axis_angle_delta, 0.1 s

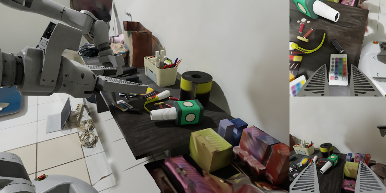R 344 -259 303, 94 0 -34, -1 -100 -2, 119. L 535 64 35, 1 -45 -89, -100 -3 0, 66. Camera 70 -648 514, 57 67 -48, 76 -65 0

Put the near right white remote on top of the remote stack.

left position: 0.0 0.0 -0.3; rotation: 0.59 -0.48 -0.64 0.2; gripper: 6.7
